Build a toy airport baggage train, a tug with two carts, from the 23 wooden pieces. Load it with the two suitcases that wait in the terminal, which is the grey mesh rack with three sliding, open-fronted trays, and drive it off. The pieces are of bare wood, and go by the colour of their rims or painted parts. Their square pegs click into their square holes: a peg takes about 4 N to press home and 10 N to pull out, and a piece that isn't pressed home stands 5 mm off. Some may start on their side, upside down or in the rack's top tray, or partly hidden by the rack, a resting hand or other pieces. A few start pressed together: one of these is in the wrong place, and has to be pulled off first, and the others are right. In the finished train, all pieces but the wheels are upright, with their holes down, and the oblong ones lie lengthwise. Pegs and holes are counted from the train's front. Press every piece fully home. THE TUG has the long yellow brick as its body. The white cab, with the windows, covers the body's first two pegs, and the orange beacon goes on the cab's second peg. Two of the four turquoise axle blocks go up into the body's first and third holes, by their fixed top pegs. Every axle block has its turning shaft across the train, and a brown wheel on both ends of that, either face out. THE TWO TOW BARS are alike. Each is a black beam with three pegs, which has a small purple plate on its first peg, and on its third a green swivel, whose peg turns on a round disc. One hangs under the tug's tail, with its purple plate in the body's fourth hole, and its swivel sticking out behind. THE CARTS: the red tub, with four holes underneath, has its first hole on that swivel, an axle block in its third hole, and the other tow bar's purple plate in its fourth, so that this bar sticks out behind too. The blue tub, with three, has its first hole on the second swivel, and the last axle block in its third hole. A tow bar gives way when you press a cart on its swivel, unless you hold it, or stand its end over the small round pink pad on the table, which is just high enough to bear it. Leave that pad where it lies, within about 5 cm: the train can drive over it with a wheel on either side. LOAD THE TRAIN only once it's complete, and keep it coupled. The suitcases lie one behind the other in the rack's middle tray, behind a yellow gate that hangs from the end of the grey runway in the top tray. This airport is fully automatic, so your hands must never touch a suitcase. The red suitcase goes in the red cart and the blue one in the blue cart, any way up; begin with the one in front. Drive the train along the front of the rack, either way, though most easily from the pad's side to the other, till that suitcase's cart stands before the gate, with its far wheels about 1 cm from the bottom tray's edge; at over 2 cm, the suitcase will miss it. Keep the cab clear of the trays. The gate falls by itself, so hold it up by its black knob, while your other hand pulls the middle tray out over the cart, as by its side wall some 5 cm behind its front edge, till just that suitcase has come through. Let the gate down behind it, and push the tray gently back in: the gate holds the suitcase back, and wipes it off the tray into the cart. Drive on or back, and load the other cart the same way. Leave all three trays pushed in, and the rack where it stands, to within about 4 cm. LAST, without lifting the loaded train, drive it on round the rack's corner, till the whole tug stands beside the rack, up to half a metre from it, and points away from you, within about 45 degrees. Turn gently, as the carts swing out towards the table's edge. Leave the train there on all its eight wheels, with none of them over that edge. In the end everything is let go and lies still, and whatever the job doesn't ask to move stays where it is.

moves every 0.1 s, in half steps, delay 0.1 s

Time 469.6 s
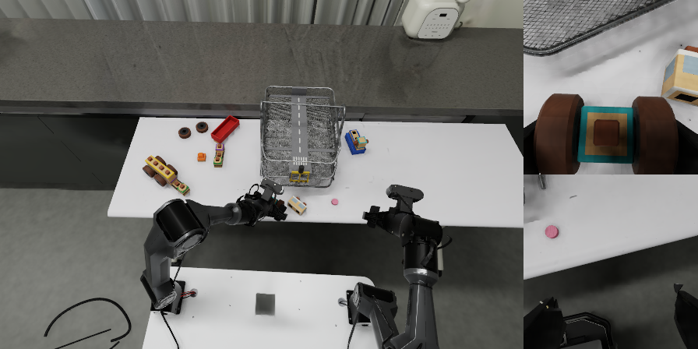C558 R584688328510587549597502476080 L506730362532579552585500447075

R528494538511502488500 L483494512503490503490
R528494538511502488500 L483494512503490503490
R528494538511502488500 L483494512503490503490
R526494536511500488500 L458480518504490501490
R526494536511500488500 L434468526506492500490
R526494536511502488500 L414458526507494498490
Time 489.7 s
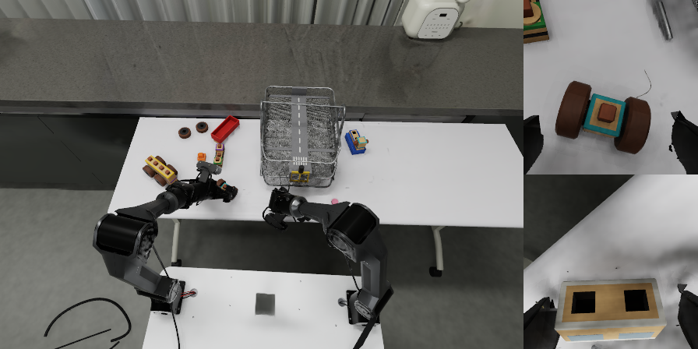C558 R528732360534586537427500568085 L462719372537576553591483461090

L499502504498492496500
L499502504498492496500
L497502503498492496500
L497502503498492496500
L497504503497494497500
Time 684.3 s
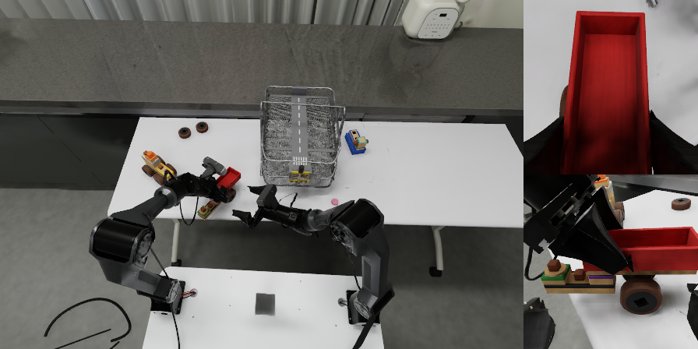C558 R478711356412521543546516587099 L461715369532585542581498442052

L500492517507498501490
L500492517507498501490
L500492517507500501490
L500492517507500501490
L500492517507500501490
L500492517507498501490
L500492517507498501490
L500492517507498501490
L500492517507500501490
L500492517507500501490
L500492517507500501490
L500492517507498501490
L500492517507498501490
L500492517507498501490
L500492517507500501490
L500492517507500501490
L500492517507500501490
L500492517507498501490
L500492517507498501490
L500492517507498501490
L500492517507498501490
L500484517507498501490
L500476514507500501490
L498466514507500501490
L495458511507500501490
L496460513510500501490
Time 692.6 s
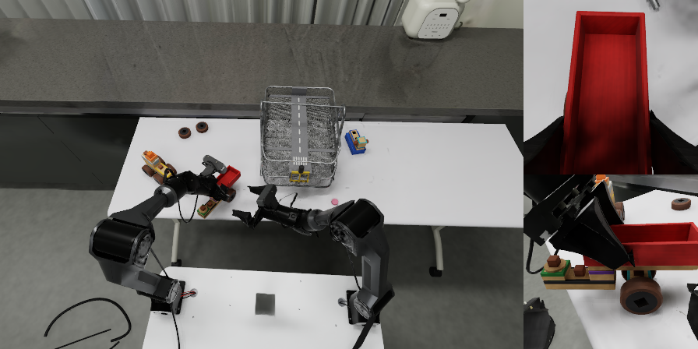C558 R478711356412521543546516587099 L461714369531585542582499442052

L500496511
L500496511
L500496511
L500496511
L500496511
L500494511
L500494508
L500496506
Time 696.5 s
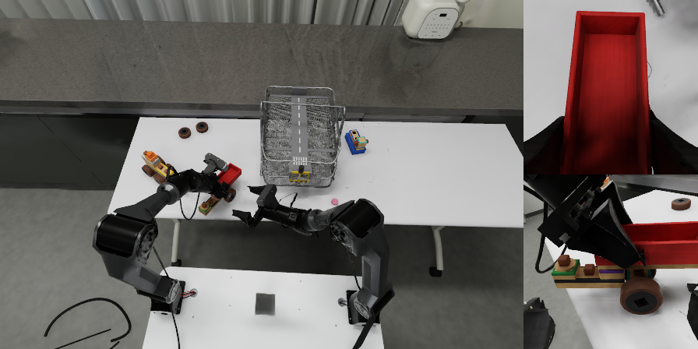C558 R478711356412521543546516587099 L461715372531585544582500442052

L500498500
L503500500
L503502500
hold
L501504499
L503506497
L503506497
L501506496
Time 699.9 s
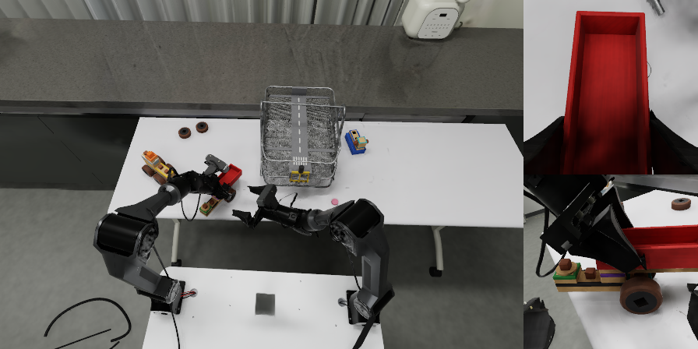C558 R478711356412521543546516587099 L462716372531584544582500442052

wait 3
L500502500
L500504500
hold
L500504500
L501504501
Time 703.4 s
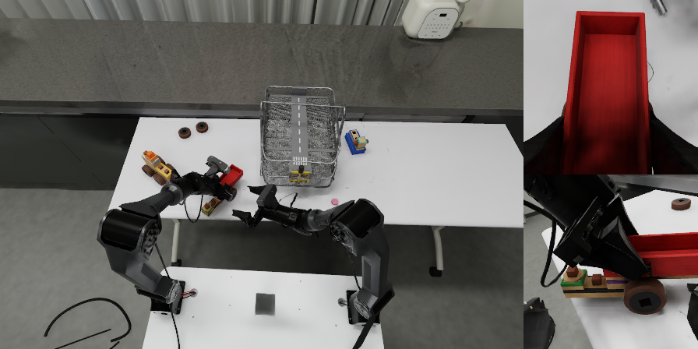C558 R478711356412521543546516587099 L463719373531584545582501443052

L496498496
L497500494
L497500494
L497500494
L497500494
L497500494
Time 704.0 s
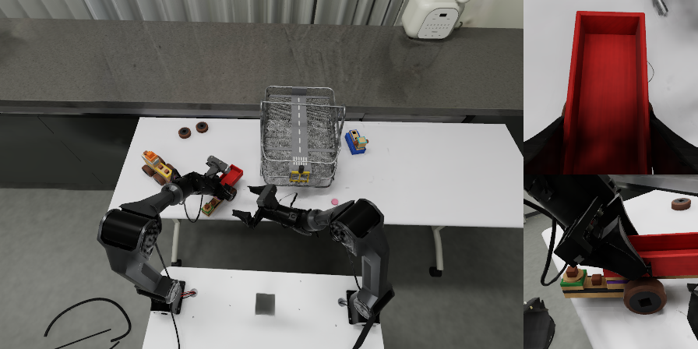C558 R478711356412521543546516587099 L463719373531584545582501443052

L496500496
L496500496
L496500496
L497500497
L498500496
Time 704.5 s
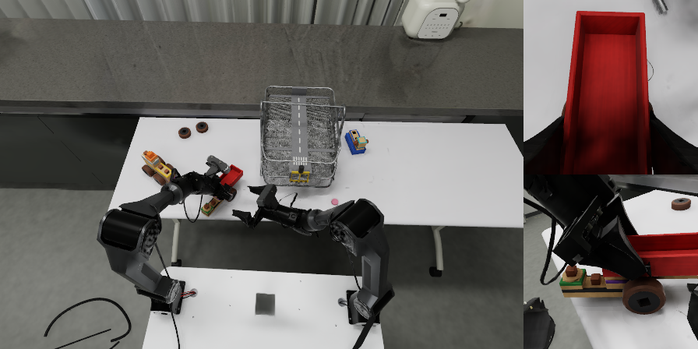C558 R478711356412521543546516587099 L462719373531584544582501442052

L498500496
L497500497
L497500497
L497500497
L497500497
L497500497
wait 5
L503496500503500500490
L506490503
L506486511504494498490
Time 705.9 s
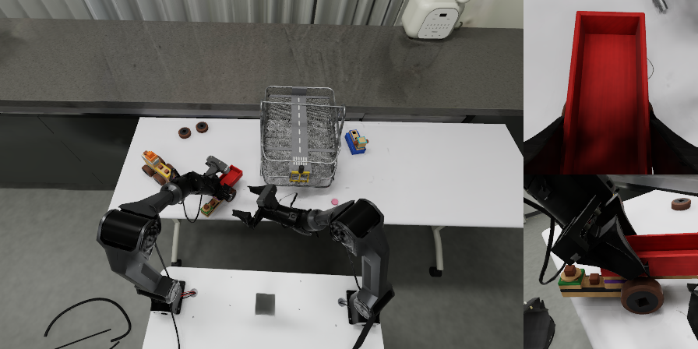C558 R478711356412521543546516587099 L462719373531584544582500443052

L503482520506490497490
L501482531508484497490
L501484540510482498490
L504484548514480497490
L504484554517480497490
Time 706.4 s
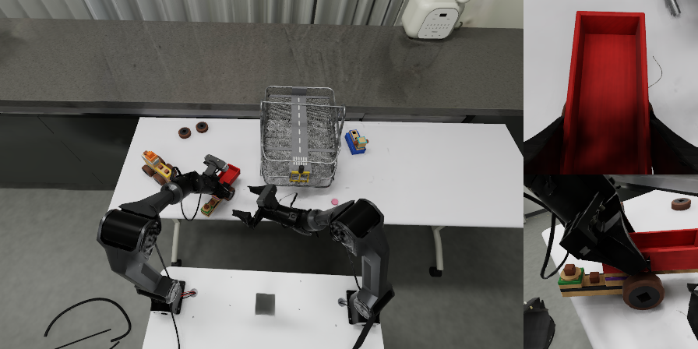C558 R478711356412521543546516587099 L461718374527585546586499450052

L507484554518480495490
L507486551517482497490
L508486544515486495490
L509488539515490495490
L508492538515492495490
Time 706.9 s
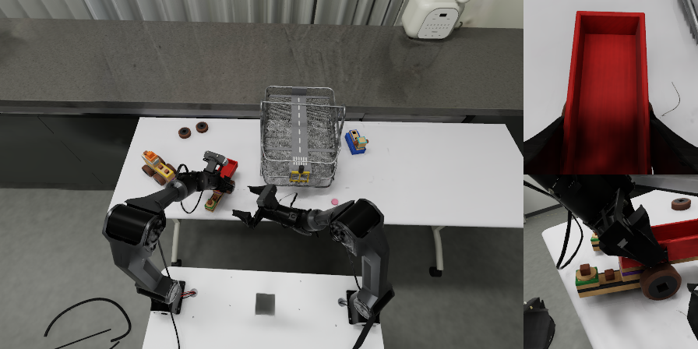C558 R478711356412521543546516587099 L461719380522583552592500461052

L508494535514492497490
L506496531513494498490
L505502527510494498490
L506500522510496498490
L506500517507498498490
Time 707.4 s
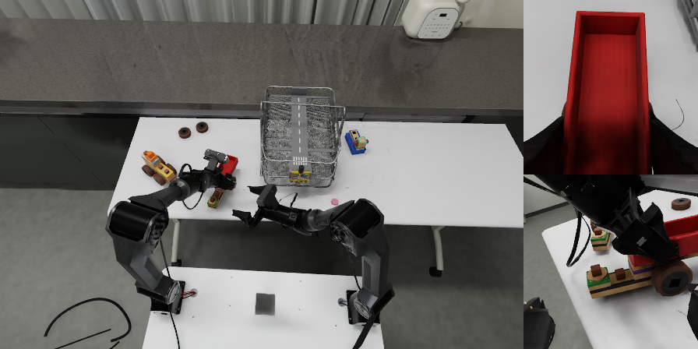C558 R478711356412521543546516587099 L461719383521580556594500465052

L506500514506500500490
L505500513
L505500513
L505500513
L505500513
L505500513
L504500510
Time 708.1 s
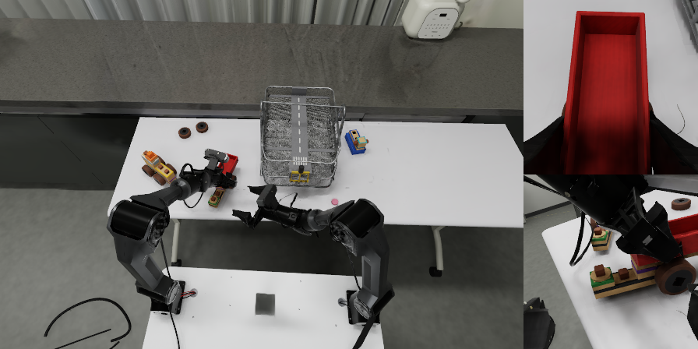C558 R478711356412521543546516587099 L462719384521579557594500466052

L503500506
hold
hold
hold
hold
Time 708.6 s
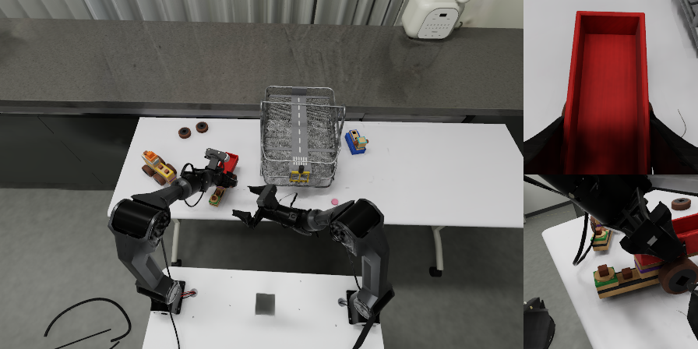C558 R478711356412521543546516587099 L462719385521578558594500466052

hold
hold
hold
L500496500500500500515
L499492499500500500515
L499490499500500500510
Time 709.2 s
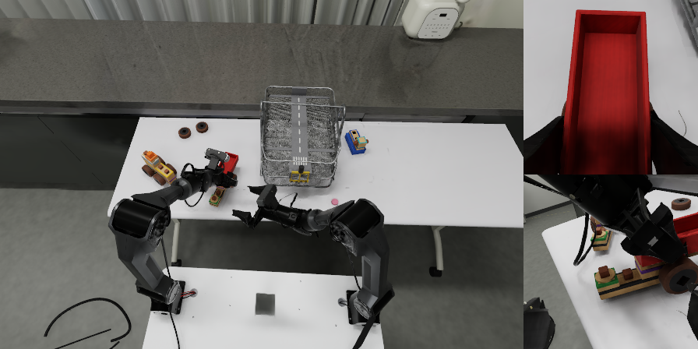C558 R478711356412521543546516587099 L462719385521579558594500466060

L500486500
L500486500513500498500
L500484500523500497500
L500480500528500496500
L503474503531500496500
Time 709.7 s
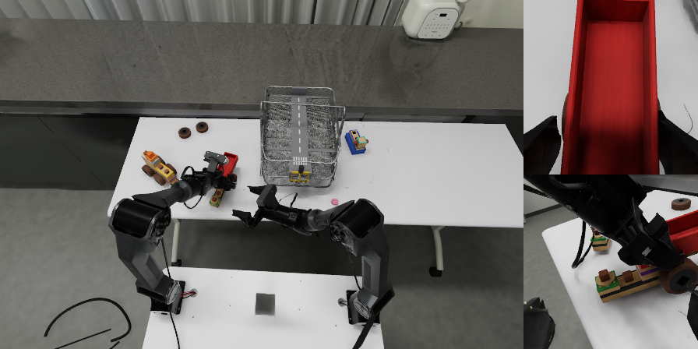C558 R478711356412521543546516587099 L461721384520577560594502467065

L506470506531502494500
L506468506532502492500
L503468506531502491500
L503468506531502491500
L503468506531502488500
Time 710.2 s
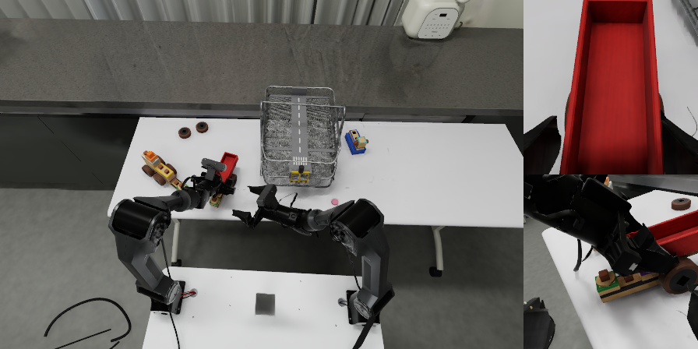C558 R478711356412521543546516587099 L460721383522567571595504468065

L503468506531502488500
L503470506529502487500
L503476506528502485500
L502478507520502488500
L503478508515502493500
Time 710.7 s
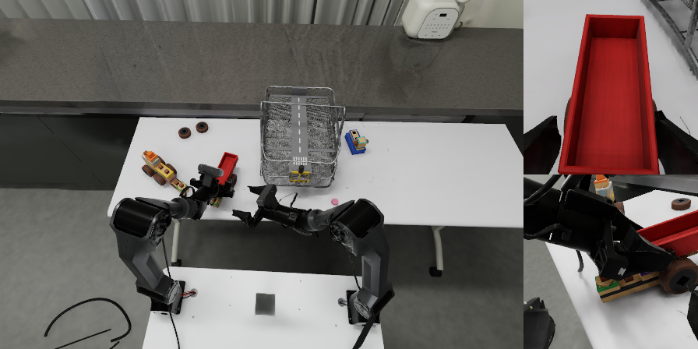C558 R478711356412521543546516587099 L460720382527554580594501467065

L503478508511502497500
L503480508510500498500
L502482507508500497500
L502482507508500497500
L500482508508500497500
L502482507510500498500
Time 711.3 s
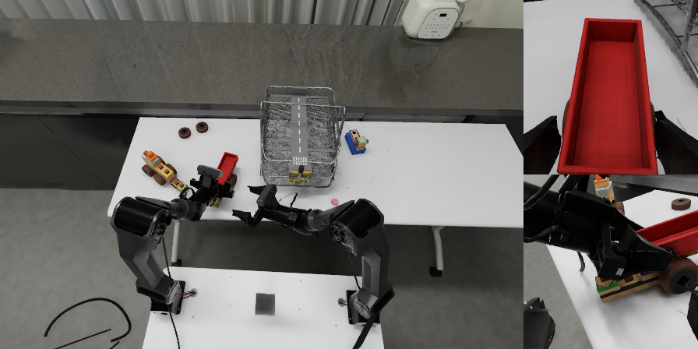C558 R478711356412521543546516587099 L461719382528553580594500466065

L500482508510500498500
L502482507510500498500
L503480508508500497500
L503482508507500498500
L500482508507500498500
L500480508508500500500
L503482508508502500500
L503482508508502500500
L503482508507500498500
L500480508507500498500
L500480508508500500500
L503482508508500500500
L503482508508500500500
L500482508507500498500
L499480510508500497500
L500480508508500497500
L503482508507500498500
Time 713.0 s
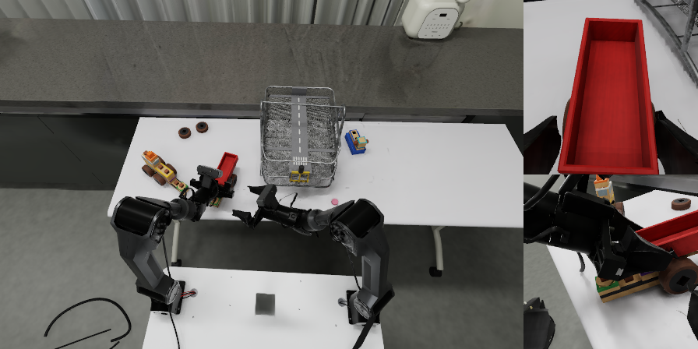C558 R478711356412521543546516587099 L460719382528553580594500467065

L504476510508500500500
L509472511508502500500
L506472511507500498500
L506472511508500497500
L506472511510500498473
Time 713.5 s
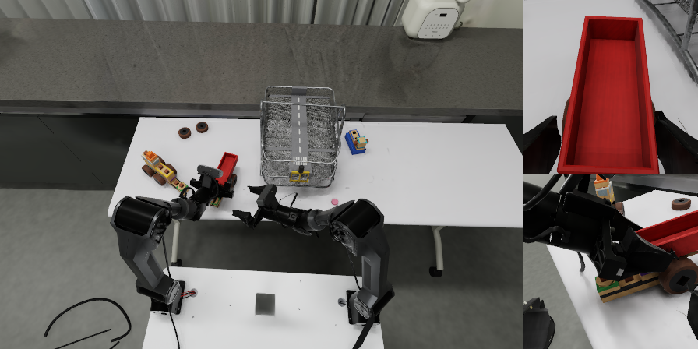C558 R478711356412521543546516587099 L461720382528554579594500466065

L506470511510500498473
L506470511510500498485
L505470513511500497487
L505470513511500497487
L505470513511500497487
L506470511511500497490
L503470511510500498490
L505470513510500498490
L505470513511500497490
L506470511511500497490
L504470510511500497490
L503470511511500497490
L504470510511500497490
L506470511511500497490
L505470513511500497490
L504470510511500497490
L503470511511500497490
L506470511511500497490
L504470510511500497490
L503470511510500498490
L505470513511500497490
L504470510511500497490
L504470510511500497490
L505470513511500497490
L503470511511500497490
L504470510511500497490
L506470511510500498490
L503470511510500498490
L503470511511500497490
L504470510511500497490
R501500499507500493460 L506470511511500497490
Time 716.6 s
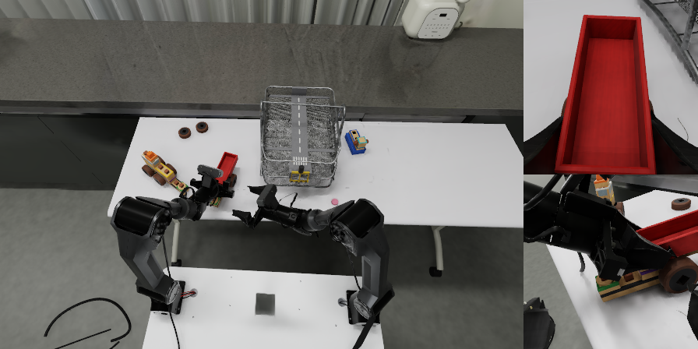C558 R478711356412521543546516587099 L461720382528554579594500466052

R504500496514498486460 L504470510511500497490
R510502493523496475460 L504456510511500497490
R512506490530496468460 L504444510511500497490
R515510487533494462470 L506424511511502500490
R517510485533494462487 L506406514514502500490
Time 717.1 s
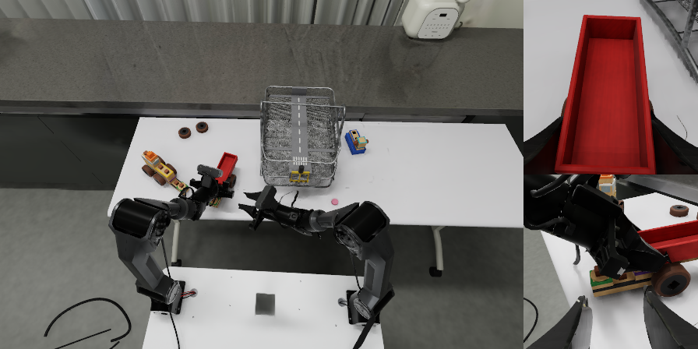C558 R479710354414526544545499589031 L460719381528555578594500467052

R520510488532494461500 L512398511519510509490
R520512488532492461500 L516396504522516518490
R522514488532492461500 L520398497523524528490
R524514487530490462500 L522400491525528532490
R524516487529490461500 L519400485525528532490
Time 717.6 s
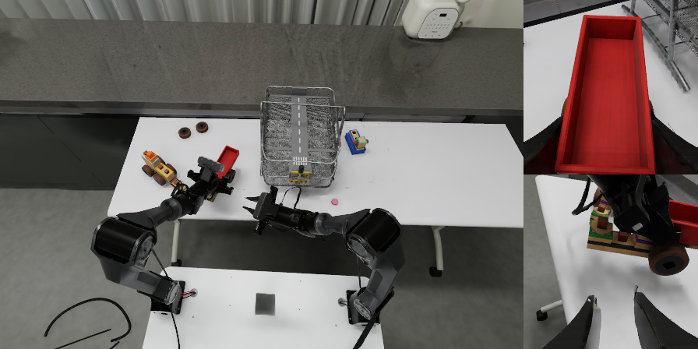C558 R483710352418535545534467588024 L461706380528556578590512459052

R524516487529490461500 L519402483526528533490
R526518484527488460500 L518402478526530533490
R528518485527488460500 L516402477525530532490
R531518485526488458500 L515404473525528529490
R532520484526486458500 L515406467525530529490
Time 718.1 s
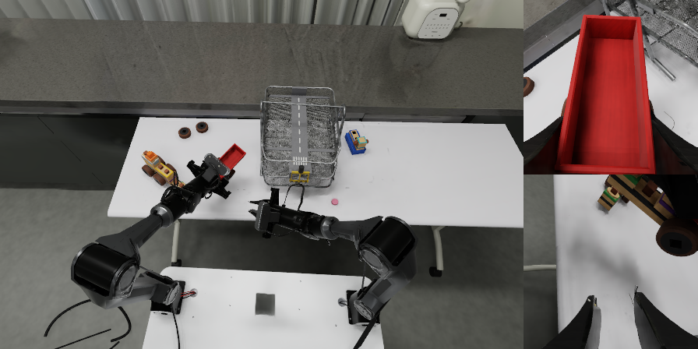C558 R487709349423544547515442580024 L464693374531556577574537443052

R534522482526486458500 L513408463525532532490
R534524482524486457500 L513410460525532532490
R535524481524484457500 L513414463523532531490
R536524482522484457500 L516420466520530528490
R538526481522484457500 L525432482516532529490
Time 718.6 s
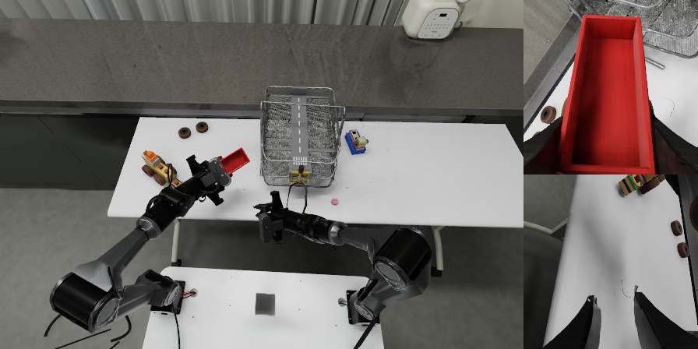C558 R493709345431553548488425565024 L465680365534557575544560434052

R541528481520482456500 L534442496512532528490
R541528481520482456500 L540448505509532528490
R541526483520482456500 L544458509506532528490
R534502502524484457500 L544464509505534527490
R527478521526488458500 L544468509504534528490
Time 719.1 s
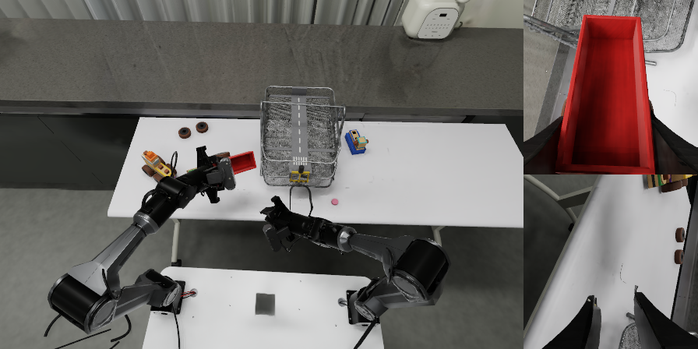C558 R499708342437560550464421549024 L470674364536563569517568429052

R521456533526492464500 L543468505503534525490
R519444538527492465500 L541468503503532523490
R518458531520494470500 L534472502505526515490
R520458528519492468500 L533474501506526514490
R522452524519492468500 L534474499505526515490
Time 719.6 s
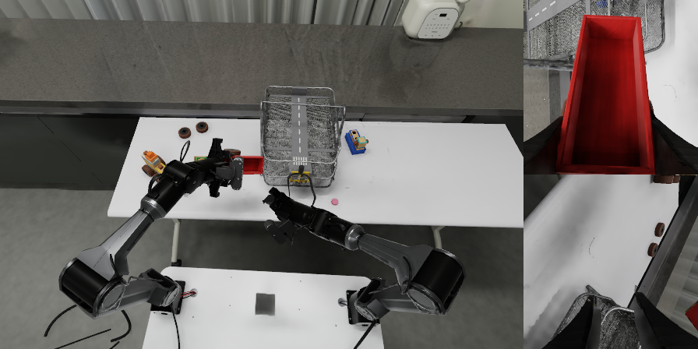C558 R501694348444559559446421528024 L476671364537571560486568428052

R520454519518492470500 L532472498505524513490
R526450516516494471500 L532472495503526511490
R527452515515494470500 L530474495503526511490
R527456512513494471500 L530474495503524511490
R523472511509496476500 L527478495502518507490
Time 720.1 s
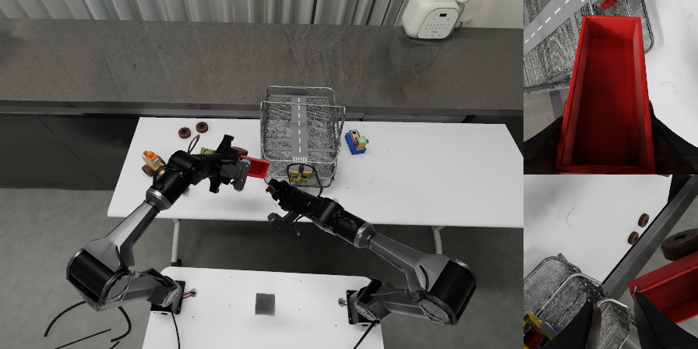C558 R504680350448557564435425513024 L479669364537575555467566432052

R520482508505496477500 L525478494503518506490
R519488507504498479500 L522478494503518506490
R517490505502498480500 L522478494503518506490
R516494507501498484500 L521480492503516503490
R513500507501498484500 L521480492501514501490
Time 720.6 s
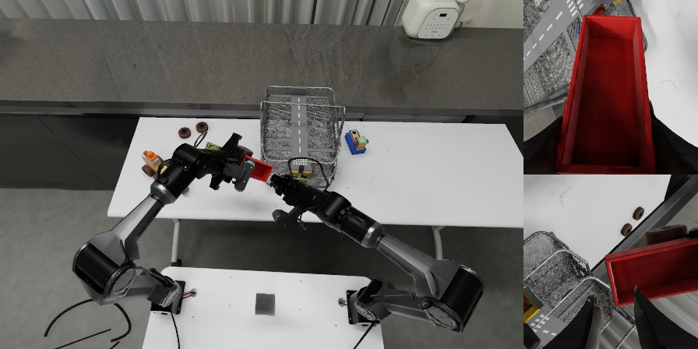C558 R506672351450556566429430506024 L482667363537578551455563436052

R513502507501498484500 L520480494503512500490
R512506508500500486500 L518482492501510499490
R509512508498502487500 L520480491501514501490
R507516510496502490500 L524478490502518504490
R506520508496502490500 L524478490502518504490
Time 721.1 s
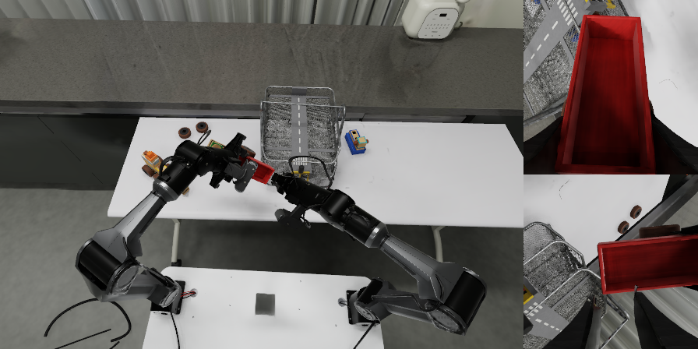C558 R507669350450556566427432502024 L483667363536580548447560440052

R506520508496502490500 L520482491501512499490
R506520508496502490500 L514484491501508496490
R506520508496502490500 L513484493500504494490
R506520508497502489500 L511484494500504494490
R506520508496502490500 L511484494500502494490
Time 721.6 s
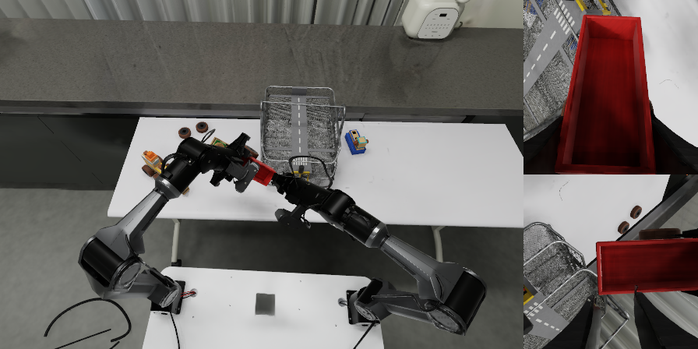C558 R507669350450556566427432503024 L485666362536581546442559443052

R506520508496502490500 L511484494500502494490
R506520508496502490500 L511484494501502493490
R506520508496502490500 L511484494501502493490
R506520508496502490500 L511484494501502493490
R506520508497502489500 L511484494501502493490
R506520508497502489500 L511484494501502493490
R504518510497502492500 L511484494501502493490
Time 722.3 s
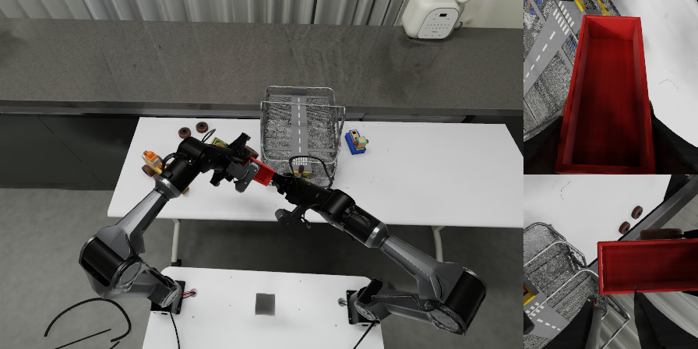C558 R508669350450557566426432503024 L485666362537581546442558443052

R503516508497502492500 L510486496503502494490
R503516508497502492500 L507486498
R503516508497502492500 L504488498
R503518508497502492500 L503488500
R503518508498502493500 L503490500
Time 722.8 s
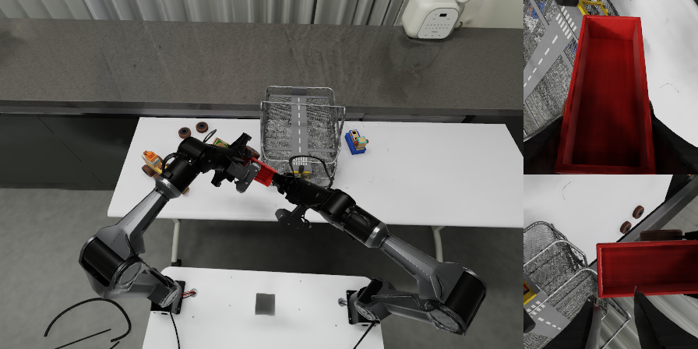C558 R508669350451557566426433503024 L486666361538581545443559443052

R503518508498502493500 L503488500
R503518508496502493500 L503488500
R502518507496502493500 L503490500
R502518507498500493500 L501490501
R502518507498500493500 L501490501
R502518507497500492500 L503490500
R502518507496502493500 L501490501
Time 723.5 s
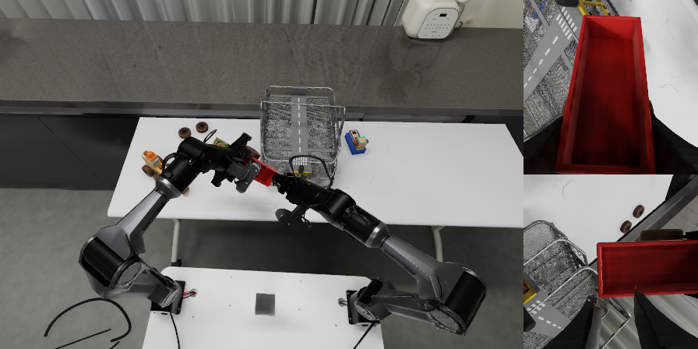C558 R508669350451557566426433503024 L486666361538581545443559443052

R502518507497502494500 L501490501
R502518507497502494500 L501490501
R502518507497502494500 L501490501
R502518507497502494500 L501490501
R502518507496502493500 L500490500
R502518507496502493500 L500492500
R502518507497502494500 L500492500
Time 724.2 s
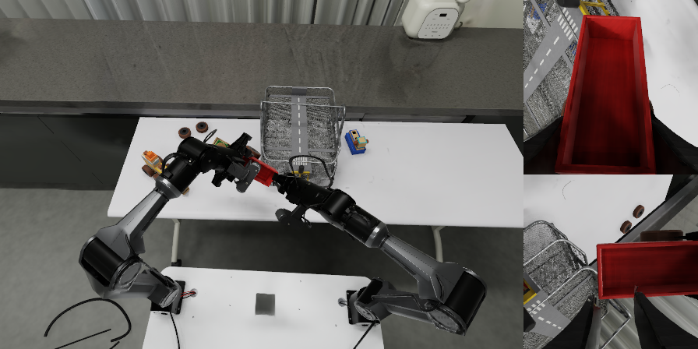C558 R508669350451557566426433503024 L486665361538580545443559443052

R502518507498500493500 L500494500
R502518507496500493500 L500494500
R502518507497500492500 L500494500
R502518507498502493500 L500494500
R500518508497502494500 L500494500
R500518508497502494500 L500494500
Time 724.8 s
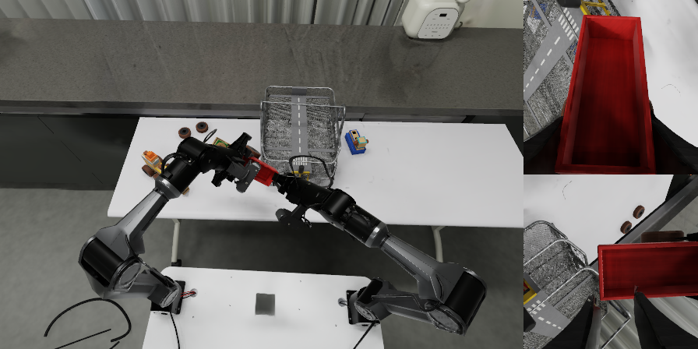C558 R508669350451557566426433503024 L486665361539580546443559443052

R502518507498500493500 L500494500
R500518506497500494500 L500496500
R500518506496500493500 L500496500
R502518507497500494500
R502518507498502493500
R500518508498502493500
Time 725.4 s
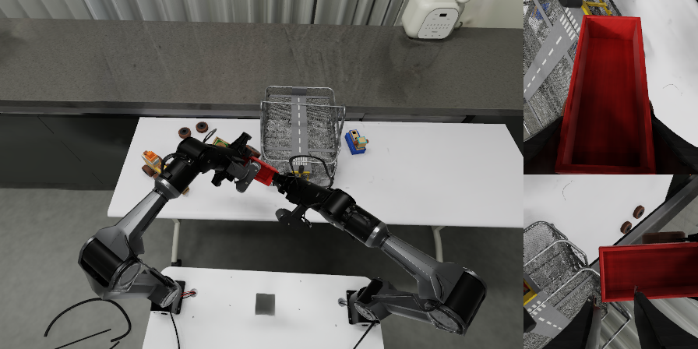C558 R508669350451557566426433503024 L486665361539580546443560444052

R500516508497502494500
R500518506497500494500
R500518506496500493500
R499518507497500492500
R499518507498500493500
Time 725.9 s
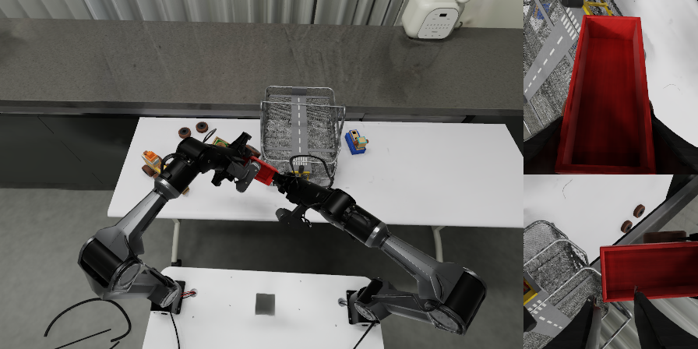C558 R508669350451557566426433503024 L486664361539580546443560444052

R500518506498500493500
R499524510496500493500
R498528514494500492500
R496532518494500489500
R495530517496500490500
R495528517494498492500
